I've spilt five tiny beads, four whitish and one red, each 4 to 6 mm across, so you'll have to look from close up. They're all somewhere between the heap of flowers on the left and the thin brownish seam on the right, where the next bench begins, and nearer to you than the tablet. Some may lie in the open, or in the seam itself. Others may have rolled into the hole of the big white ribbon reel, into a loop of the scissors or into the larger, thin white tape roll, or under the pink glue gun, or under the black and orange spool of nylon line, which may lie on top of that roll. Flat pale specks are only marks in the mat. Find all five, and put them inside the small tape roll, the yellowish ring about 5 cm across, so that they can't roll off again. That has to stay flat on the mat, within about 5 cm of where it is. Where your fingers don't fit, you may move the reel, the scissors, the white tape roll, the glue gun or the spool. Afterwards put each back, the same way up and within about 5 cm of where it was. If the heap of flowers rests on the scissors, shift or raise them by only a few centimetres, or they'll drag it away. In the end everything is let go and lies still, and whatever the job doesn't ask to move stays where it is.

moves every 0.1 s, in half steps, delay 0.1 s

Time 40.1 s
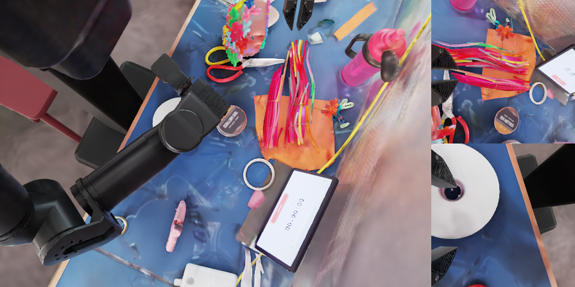C580 R483711309479596519568500573082e435630242 L551677352500582443400500499014e477609428

R500512504
R500512504
R501512502
R502514499
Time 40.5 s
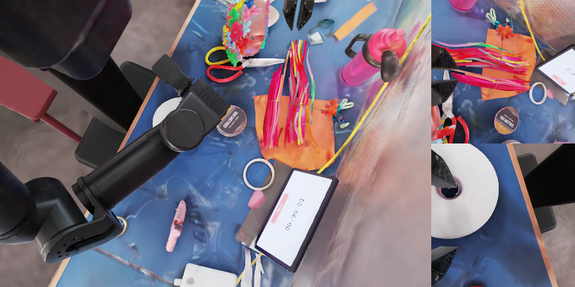C580 R483713310479596519568500573082e435630243 L551677352500582443400500499014e477609428

R504510498
R504508498
R505508498
R505506496498500496500
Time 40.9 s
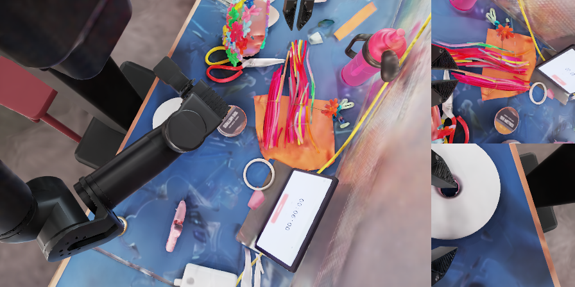C580 R483715310479596519568500573082e436630243 L551677352500582443400500499014e477609428

R505502496495500494500e500496491
R499500498494500492500e497498493
R501500497493500490500
R500502500491500491500
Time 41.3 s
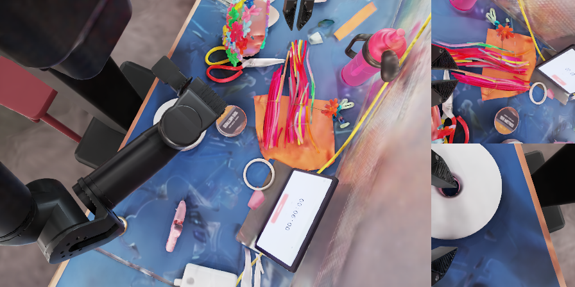C580 R484716309484597515568500573082e435630243 L551677352500582443400500499014e477609428

R496502502491500491500
R495500504491500491500
R495500504492500493500
R496502502492500493500
